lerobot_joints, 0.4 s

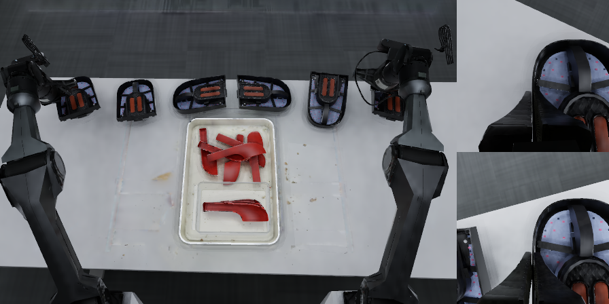R joints -15 145 -138 3 64 2, 579 -417 81, 37 -7 -93, -28 -96 -4, 2. L joints 23 144 -134 0 60 -7, 555 512 78, 36 20 -91, 40 -91 -4, 2. Camera 1 -2 856, 43 1 -90, 0 -100 -2
{"right_j1.pos": -14.7, "right_j2.pos": 145.1, "right_j3.pos": -138.1, "right_j4.pos": 3.5, "right_j5.pos": 64.0, "right_j6.pos": 2.1, "right_grip.pos": 2, "left_j1.pos": 22.9, "left_j2.pos": 143.6, "left_j3.pos": -133.9, "left_j4.pos": 0.4, "left_j5.pos": 59.7, "left_j6.pos": -7.0, "left_grip.pos": 2}

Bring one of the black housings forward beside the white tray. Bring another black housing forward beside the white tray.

{"right_j1.pos": -14.8, "right_j2.pos": 144.7, "right_j3.pos": -137.5, "right_j4.pos": 3.3, "right_j5.pos": 63.7, "right_j6.pos": 2.8, "right_grip.pos": 0, "left_j1.pos": 23.0, "left_j2.pos": 142.5, "left_j3.pos": -132.3, "left_j4.pos": 0.4, "left_j5.pos": 58.8, "left_j6.pos": -7.5, "left_grip.pos": 0}
